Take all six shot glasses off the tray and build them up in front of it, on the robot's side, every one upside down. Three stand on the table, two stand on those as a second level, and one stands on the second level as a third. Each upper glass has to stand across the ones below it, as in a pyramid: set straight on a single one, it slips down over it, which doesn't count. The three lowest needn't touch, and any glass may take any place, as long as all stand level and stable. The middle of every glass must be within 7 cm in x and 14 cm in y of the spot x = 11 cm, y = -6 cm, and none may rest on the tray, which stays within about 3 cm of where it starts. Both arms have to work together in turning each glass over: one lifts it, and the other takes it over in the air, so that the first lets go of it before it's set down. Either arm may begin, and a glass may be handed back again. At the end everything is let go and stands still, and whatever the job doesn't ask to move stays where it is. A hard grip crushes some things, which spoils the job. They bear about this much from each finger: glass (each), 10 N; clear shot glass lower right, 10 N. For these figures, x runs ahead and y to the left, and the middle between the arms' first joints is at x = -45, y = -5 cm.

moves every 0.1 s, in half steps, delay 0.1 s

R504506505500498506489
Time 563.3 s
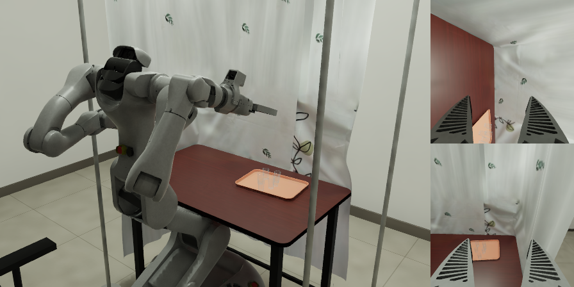C520 R537599611558537572578499437119e465622506 L442653721561537571525407527119e347617587

R508510509501496510488
R518528521498490523482
R526542533496484532489e544408447
R531570552493478532483e576422462
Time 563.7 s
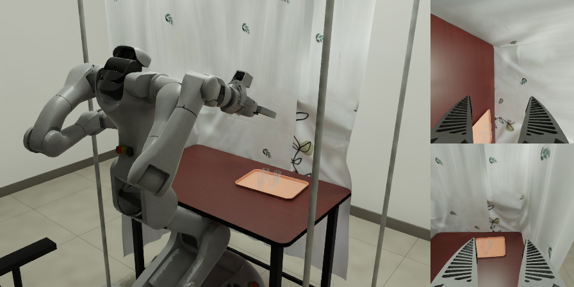C520 R540602615550543575581509442096e469618504 L442653721561537571525407527119e347617587

R531594571490474529489
R524600582492476512482
R521600584494480500489
R515588586497484490483
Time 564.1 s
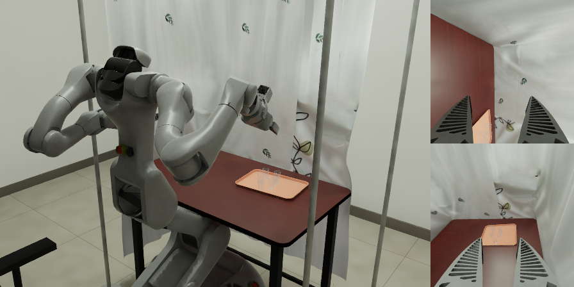C520 R546626630529555579588518455067e485613503 L442653721561537571525407527119e347617587

R514582585497488481489
R510582586498492479482
R507582586498494479489
R510582583498496479500e526518522
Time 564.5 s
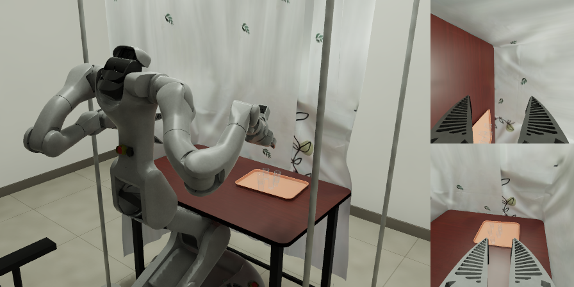C520 R549647646531554578592505460042e491622510 L442653721561537571525407527119e347617587

R507582583496498480500e543512526
R507580580493502482500
R511574582491504484500
R518566584493506488500
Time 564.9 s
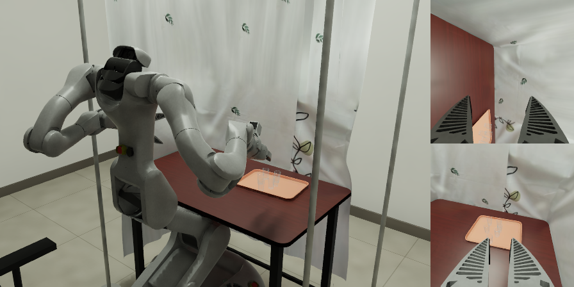C520 R547668662537556574591493460043e499628519 L442653721561537571525407527119e347617587

R522560586492506491500
R525556592492510499500
R527556597490512506500
R527542597490512513500
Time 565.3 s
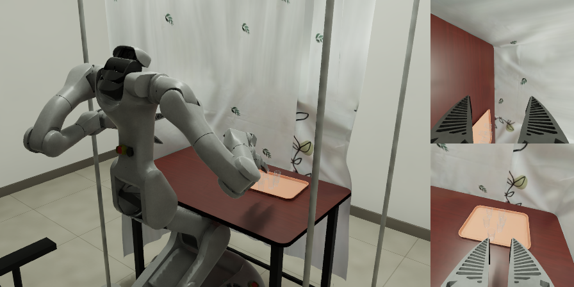C520 R548687677540564566589491455043e509637538 L442653721561537571525407527119e347617587

R521534590493512519500
R513522565496508517500
R506512542499504511500e486524567
R503506519e486516533
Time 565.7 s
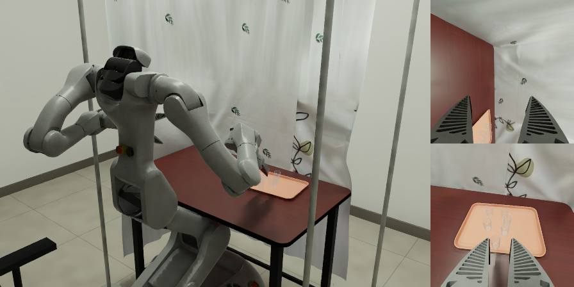C520 R550693689536571561587499450043e510646558 L442653721561537571525407527119e347617587

R499502508
R503498503
R504498502
R504498502
R504498502
hold
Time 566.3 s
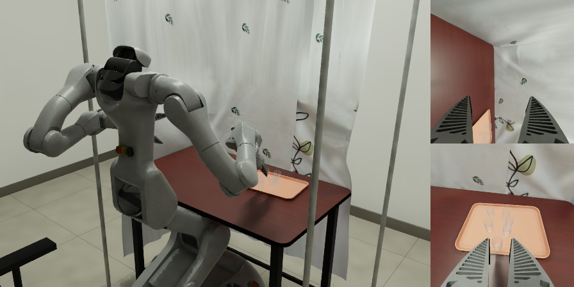C520 R550694690535571561587499450043e509648561 L442653721561537571525407527119e347617587

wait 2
R498510504
R498520510
R494540521
R495552528
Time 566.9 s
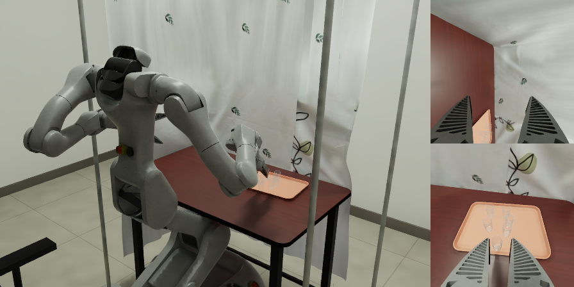C520 R550698692536571561587499450043e508648562 L442653721561537571525407527119e347617587

R500550528e481512521
R508542528e484510524
R502530521
R502518514
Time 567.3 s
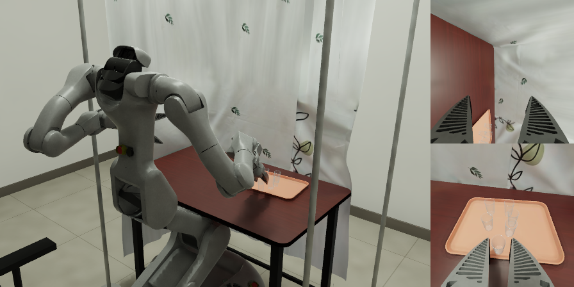C520 R552706696536571560587499450043e506650565 L442653721561537571525407527119e347617587

R502506509
R498502504
R495500504
R495500504
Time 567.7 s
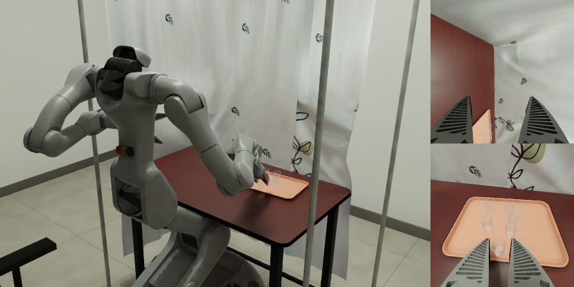C520 R552708697536571561587499450043e506650566 L442653721561537571525407527119e347617587

R497500503500500500495
R497502503500500500495
R498502501500500500491
R500500500500500500494
hold
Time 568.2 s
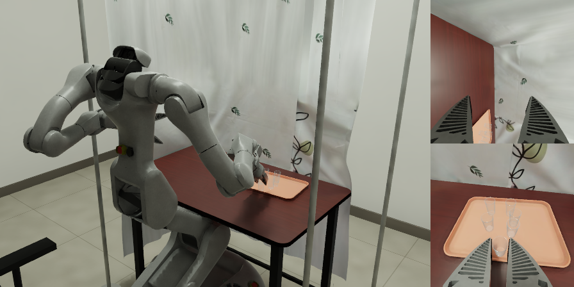C520 R552708698535571561587499450033e506650566 L442653721561537571525407527119e347617587

hold
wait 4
R500486500
R500474500
R501446502
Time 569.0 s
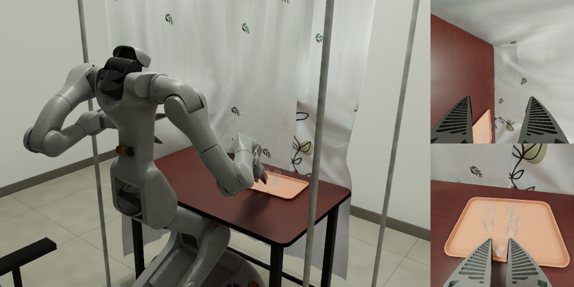C520 R552707698536571561587499450032e506650567 L442653721561537571525407527119e347617587

R501426502
R500438503
R498460501
R498480501e493504511
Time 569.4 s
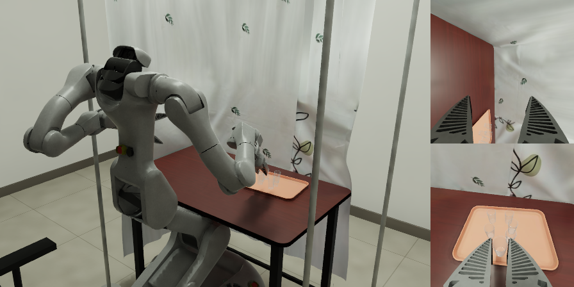C520 R552695698536571560587499450032e507650570 L442653721561537571525407527119e347617587

R501492502e491504508
hold
hold
hold
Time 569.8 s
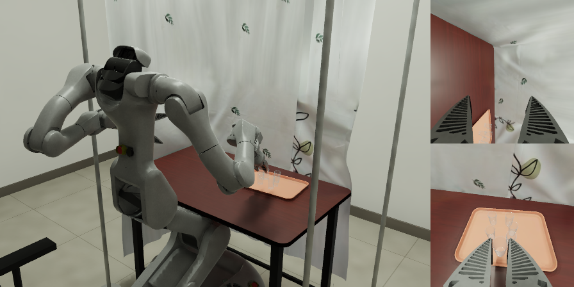C520 R552693698536571561587499450032e507650571 L442653721561537571525407527119e347617587

hold
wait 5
R497488500504502505500 L512502498503506497487
R496476501508502509500 L523506496503512495487
R483474504521506524500 L553514492505528488480e429526583
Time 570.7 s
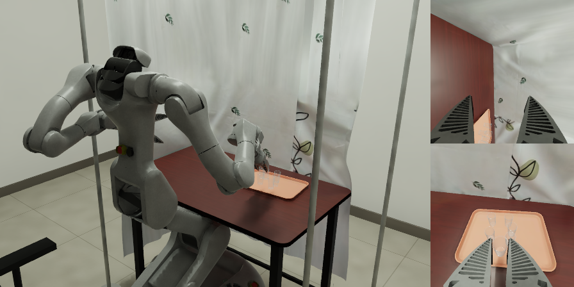C520 R552691698535570562586502449032e506650570 L443653721562535570524406526109e345618590

R474474509531510537500 L579516488506542482487e419544621
R461474512541512549500 L605530488506550482480
R451474513546514555500 L629532486506552479487
R445478512549514558500 L636534490505548478480
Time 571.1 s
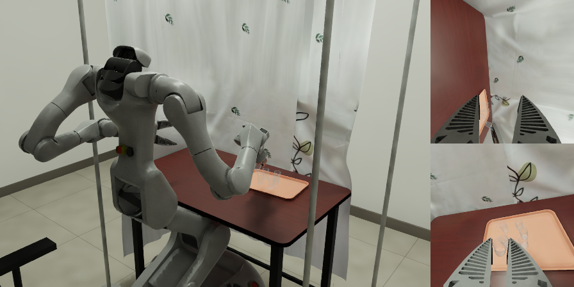C520 R548684701522561576578537449032e500652564 L460659718583525550518403518081e335627611

R440482516549514561500 L640532492503546479487
R443486514547516559500 L635532496505542481480
R448484515547518559500 L632530496506540482488
R453486513547516559500 L625530497508540485481
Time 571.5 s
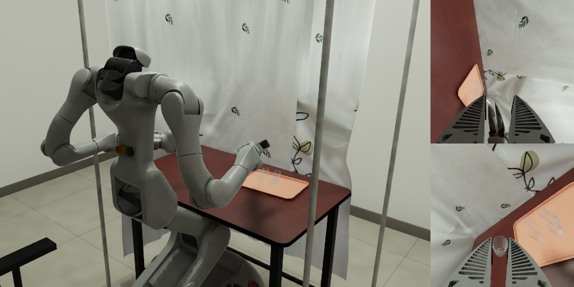C520 R535677705508533594545583467032e481655558 L490668714598509518507401512050e345642646

R461488512549516558500 L621528498511540485487
R474494506540516550500e423502523 L599522503512534490494
R478498505535512544500e437500527 L583512503514530491500
R487498506524508529500 L558504504512520495500
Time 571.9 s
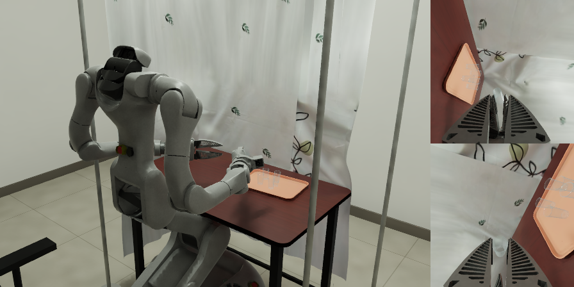C520 R529674706509509599513599490032e468656559 L508675711600501495502400506036e359647669

R494502502514506520500 L538500507509512498500
R497498503506504510500 L518496503506506498500
L505498503
hold
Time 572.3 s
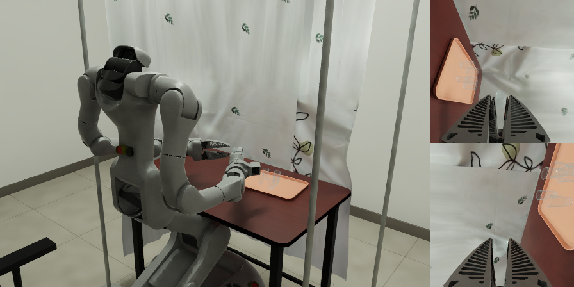C520 R528674707512501599502600498032e463655562 L515675712599500488500400501036e368645680

hold
hold
hold
hold
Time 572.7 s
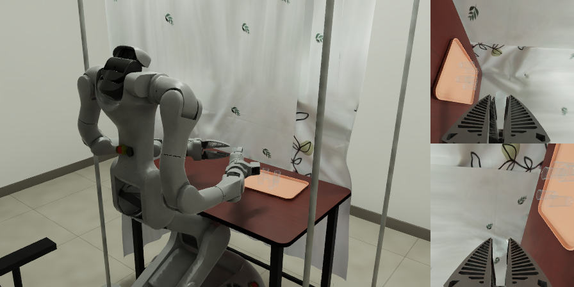C520 R528674707512501599501600499032e463655562 L515675712599500487500400500036e368645680

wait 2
L509498498
L517498496498502501500
L532498494
L540494495
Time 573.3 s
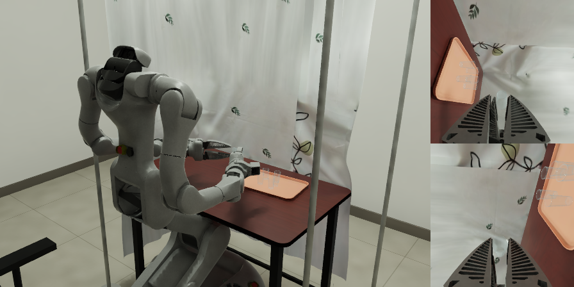C520 R528674707513501599501600499032e463655562 L518676711599501486501400500036e370645680

L537492498
L528496502
L515498503
L505498503
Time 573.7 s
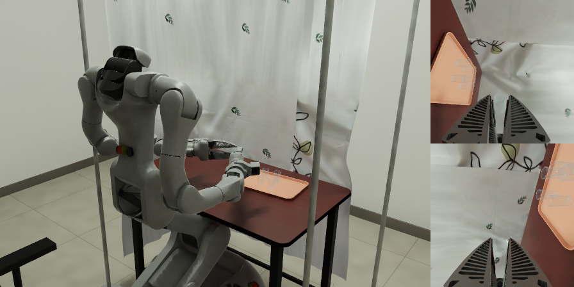C520 R528674707513501599501600499032e463655562 L523675710599500486500400501036e374646681

L503500503
L503500503
L503500503499500498494
L503498503499500498494
hold
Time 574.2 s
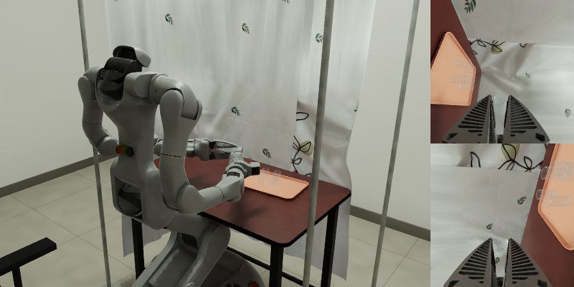C520 R528674707513501599501600499032e463655562 L524675710599500486500400501030e374646681

hold
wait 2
L500500500500500500493
L500500500500500500493
hold
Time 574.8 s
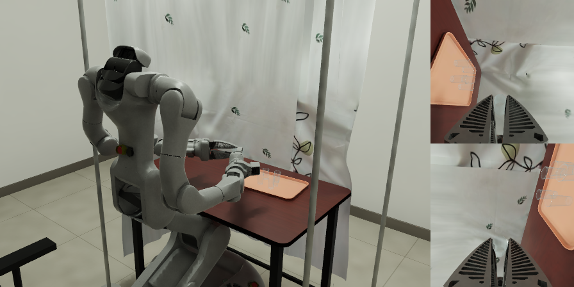C520 R528674707513501599501600499032e463655562 L524675710599500486500400501025e374646681

hold
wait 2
R500500500500500500512
R500500500500500500512
R500500500500500500507
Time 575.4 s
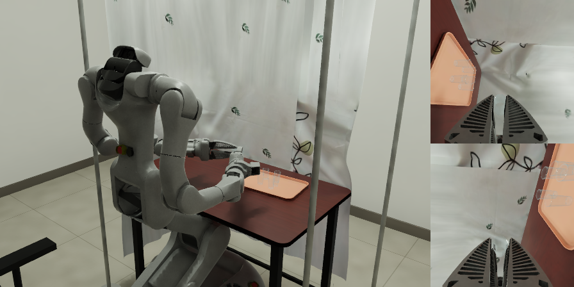C520 R528674707513501599501600499042e463655562 L524675710599500486500400501025e374646682

hold
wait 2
R500500487 L487500503503500500500
R498500476 L475500505
R502506456492498491500 L468512506522504510500
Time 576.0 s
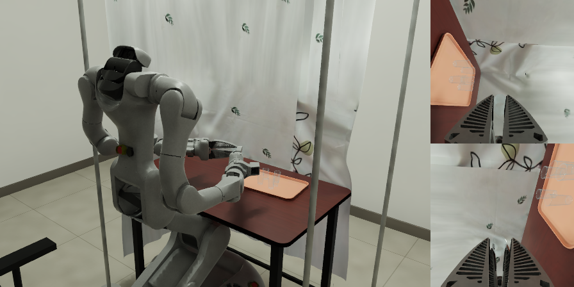C520 R527674705513501599501600498043e463655559 L522674712599500486500400500025e373645682

R509510443483496480500 L470522505539510522500
R521524454468492465500 L473526512552512527500
R532534470456488454500 L476532515559512529500
R550534484452488449500 L483534517561514529500
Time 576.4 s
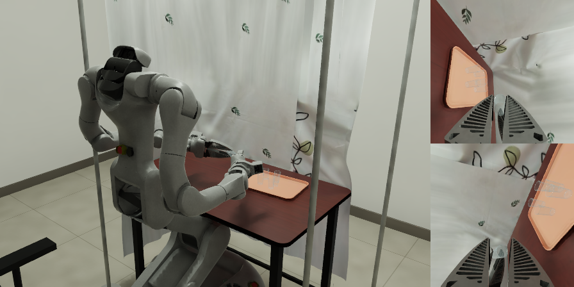C520 R531679696510520598522595478043e468654553 L517680713596522482516407467025e368641686

R563532494452488446500 L488534520561514529500
R572532502452488446500 L492536525563512528500
R572534508452488446500 L495538525563512528500
R574532513454486445500 L497540524561514529500
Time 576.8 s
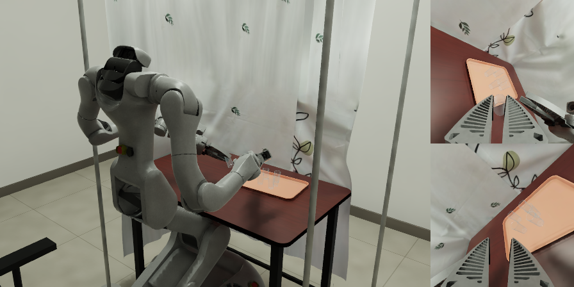C520 R543689695515549586555568451043e484654555 L514690716586549490528436429025e367636692

R577528517454486445500 L499538524561514529500
R575524515453488448500e572494573 L500538521563514528500
R570516514455490449500e560492580 L501536517560514528500
R554508515464492457500 L502534514551512523500
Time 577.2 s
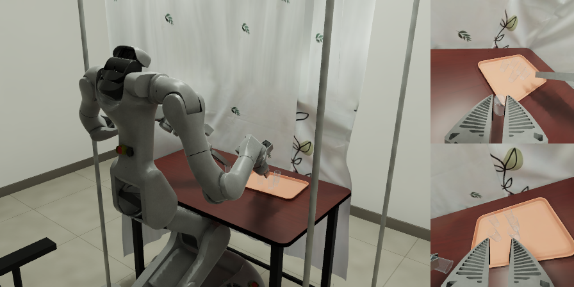C520 R554698697529568568577525441043e497653565 L514700720574567507529478407025e371633697

R544500512471492462500 L503530516542510519500
R532498507479494476500 L499528511526504512500
R525494505487498485500 L501522507511502504500
R518494503495500491500 L501514502
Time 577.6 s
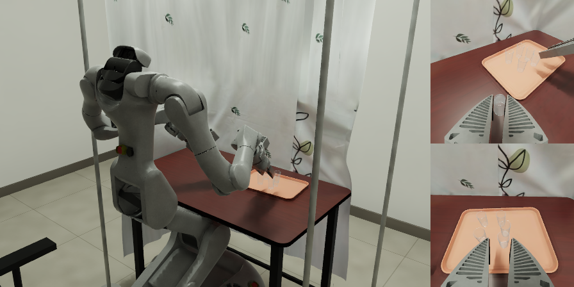C520 R560699699540571558582501442043e502652574 L514706722568571518526500403025e375632699

R508494504 L500506503
R507496502 L498502504
R506496500
R506496500
R507496502
R504496502
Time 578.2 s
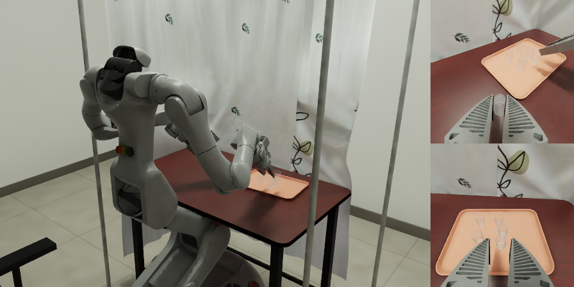C520 R560699699541571558582500442043e503652575 L514707722568571518526500403025e375632699

hold
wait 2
R503506503
R505512506
R509524514 L500502500
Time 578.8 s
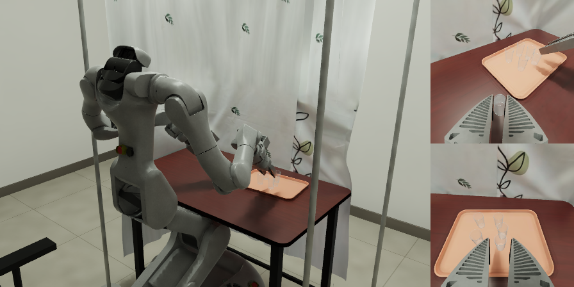C520 R561700700541571558582500443043e503651576 L514707722568571518526500403025e375632699

R513530518 L500504500
R513530518 L500506500
R514526517 L500508500
R512518514 L500508500
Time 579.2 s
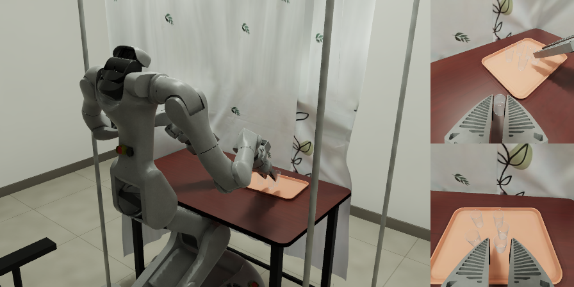C520 R563707703541571557582499443043e504651577 L514708723568571518526501403025e375633699

R506510510 L500508500
R504504507 L499508498
R501500504 L499508498
L500508497
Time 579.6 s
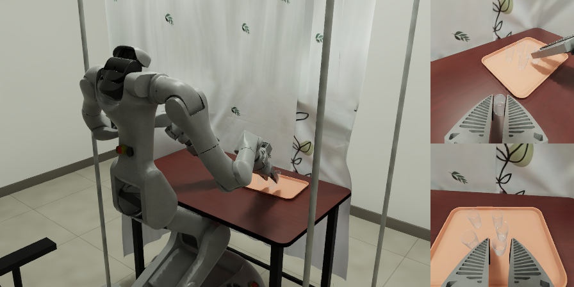C520 R564708704541571557582499443043e504651578 L514709723568571518526501403025e375633699

L499508498
R498498504500500500495 L499506498
R498500504500500500495 L500506497
R498500501500500500491 L500504497
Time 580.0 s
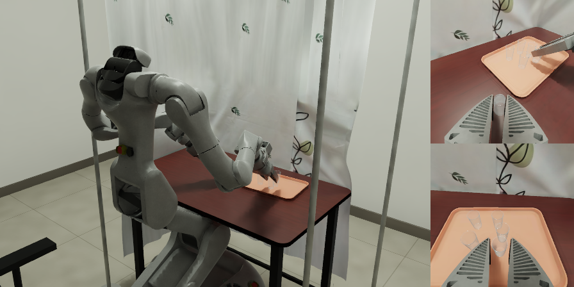C520 R564708704541571558582500443037e504651578 L514710723568571519526501403025e375633699

R500500500500500500494 L499504498
L499504498
L499504498
R500486500 L499504498
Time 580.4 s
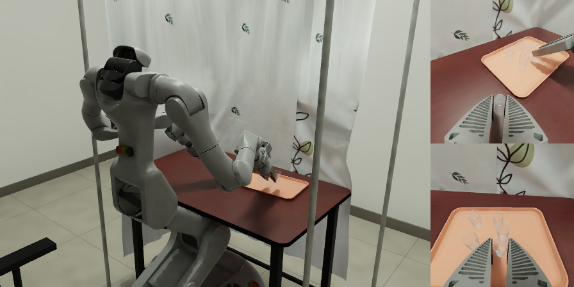C520 R564708704541571558582500443032e504651578 L514710723568571519526501403025e375633699

R500472500 L499504498
R502448499
R502428499
R501438502
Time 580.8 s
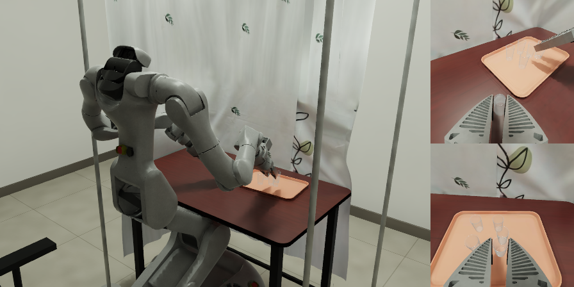C520 R564699704541571557582499442032e505650580 L514710723568571519526501403025e375633699

R498458504
R498480501
R500492500
hold
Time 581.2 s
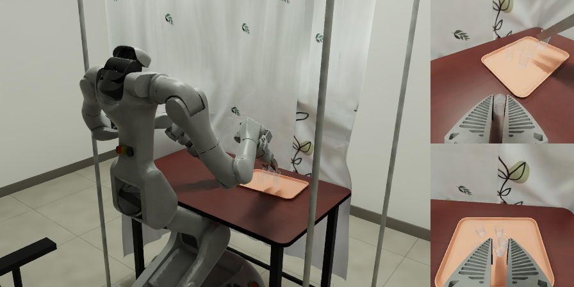C520 R564694704541571558582499443032e505650582 L514710723568571519526501403025e375633699

hold
hold
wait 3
R497486500503502503500 L499502498498498501512
R496472501506502508500 L499504498498498501512
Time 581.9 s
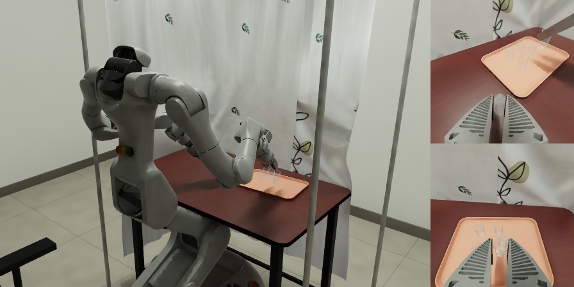C520 R564692704541571558582501442032e505650582 L514710723568571519526501403028e375633699

R480468504521504522500 L496488495499500498508
R467470501532506535500 L492474496
R445476500543508548500 L485450494489498496500
R430478501549510552500 L481434493481496493500
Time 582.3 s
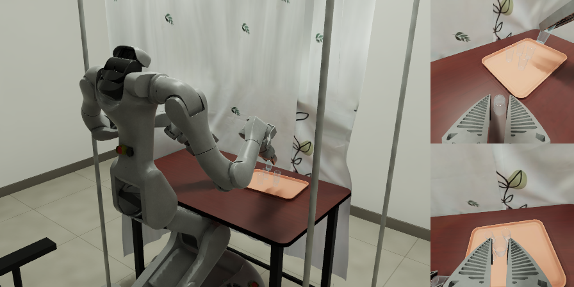C520 R559683706528564572576531443032e500652577 L513704722569570517527496404035e372632698

R419486500550512557500 L483442489462492483500
R415488498550512557500 L486458480444488474500
R416492500550512557500 L488466486439486471512
R416494500550512557500 L490466482439486471512
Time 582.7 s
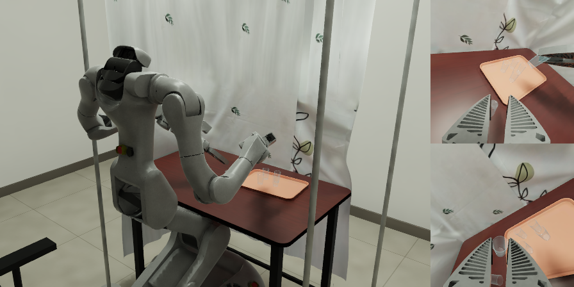C520 R546677707514544589555571456032e486656568 L511693720578562502529465411038e366632696

R428500498548512557500 L494462484437484472507
R436500496549514558500 L497460481436484470500
R454504495541512549500 L500464482437486469500
R465508496535510541500 L503466482437486469500
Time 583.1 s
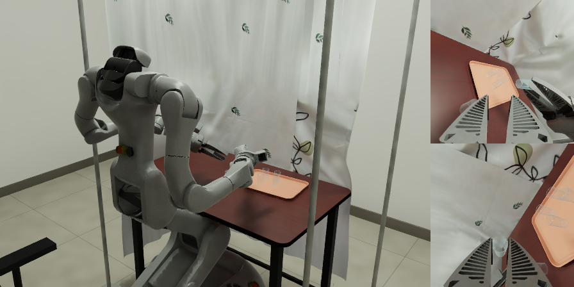C520 R532673708510514598519597484032e468656564 L511684716590541487525425439046e362635690

R475508498524506529500 L508468488436486470500
R482510500515504518500 L511470485436486470500
R490506501506502508500 L522476486440486472500
R492506499 L532482486443488472500
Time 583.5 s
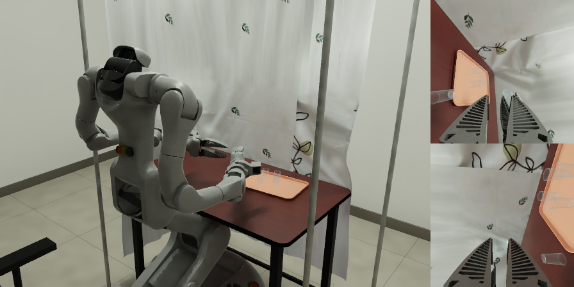C520 R528674707512500599501600500032e461655565 L513676713598510485508401485046e365642683

R494504500 L544488487466494484500
R494504500 L553492489489498493500
R494502500 L544486497
R494504500 L530492501
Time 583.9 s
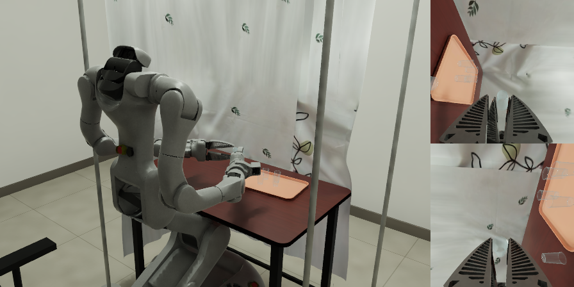C520 R528674707512500599501600500032e461655565 L521676710599500487500400501046e372646681

L515494503500500500491
L508496504500500500491
L504496502500500500494
L503494500
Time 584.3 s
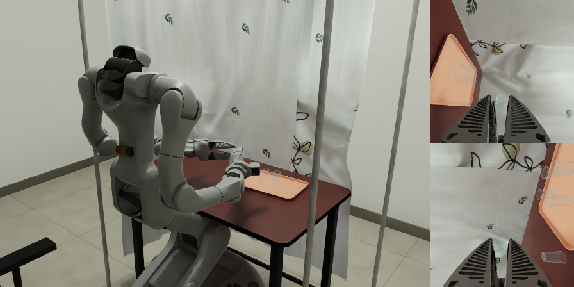C520 R528674707512500599501600500032e461655565 L523676711599500487501400501037e374646681

L503494500
L503492500
L503494500
L501496502
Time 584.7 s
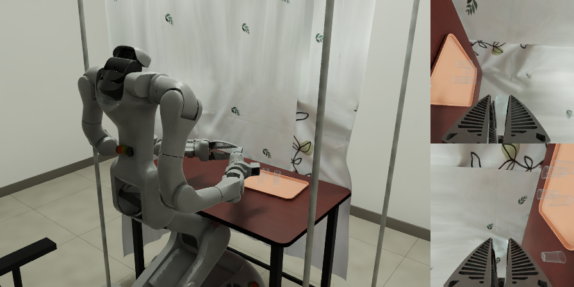C520 R528674707512500599501600500032e461655565 L523675711599501487501400501037e374646681

L501498502500500500493
L500498500500500500493
hold
hold
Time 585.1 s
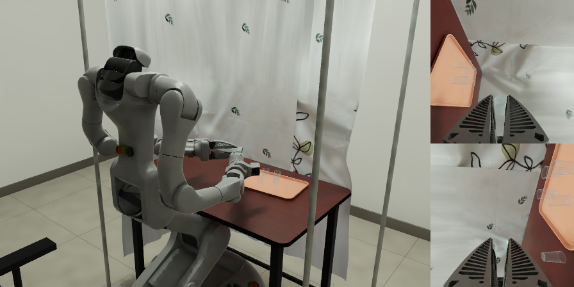C520 R528674707512500599501600500032e461655565 L523675711599500487500400501030e374646681

hold
hold
L500500500500500500494
L500500500500500500494
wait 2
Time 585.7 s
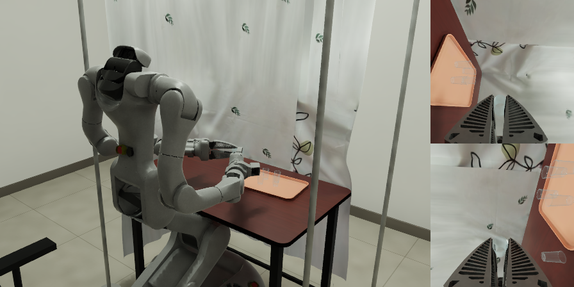C520 R528674707512500599501600500032e461655565 L523675711599500487500400501025e374646681

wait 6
R500500500500500500512
R500500500500500500512
R500500487500500500506 L486502502503500500500
R498500473 L474502503504500502500
